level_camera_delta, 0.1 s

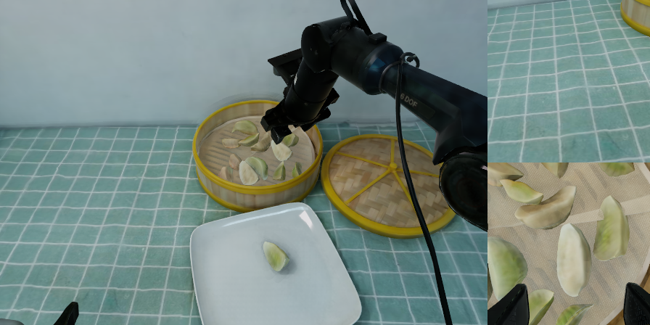R 73 423 483, -15 94 31, 88 -2 48, 55. L -267 402 153, 7 40 91, 99 9 -11, 99. Camera 538, -2 72 69, 100 3 0

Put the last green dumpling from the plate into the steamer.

R493495457492497495502 L500500500500500500500
